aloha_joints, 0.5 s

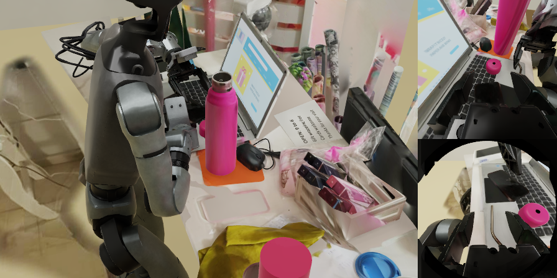R joints -26 -18 62 -32 1 45 29, 92 117 50, -5 86 -51, 100 5 -1, 57. L joints 24 57 22 -9 -36 -7 -74, 164 200 95, 34 -83 -44, -92 -38 1, 66. Camera -25 -949 917, 15 75 -64, 98 -19 0
[0.410, 0.991, 0.391, -0.152, -0.632, -0.115, -1.287, 0.81, -0.452, -0.307, 1.082, -0.552, 0.014, 0.785, 0.514, 0.69]

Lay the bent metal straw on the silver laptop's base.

[0.410, 0.991, 0.391, -0.152, -0.632, -0.115, -1.287, 0.83, -0.453, -0.299, 1.080, -0.571, 0.020, 0.767, 0.515, 0.70]
